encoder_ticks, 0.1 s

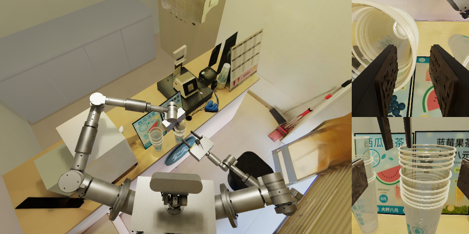R joints 99 -77 -123 -101 30 -7 2, 398 -74 259, 66 75 1, 75 -66 0, 78. L joints -11 78 -3 -85 -98 68 50, 448 14 281, 8 -7 -99, -68 72 -10, 26. Camera -117 7 1362, 51 1 -86, 5 -100 2
3178,1167,643,901,2394,1963,2068,78,1918,2930,2011,1085,929,2821,2611,26

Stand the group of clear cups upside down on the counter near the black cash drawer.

3185,1166,645,906,2397,1967,2071,78,1921,2934,2014,1089,932,2817,2612,24
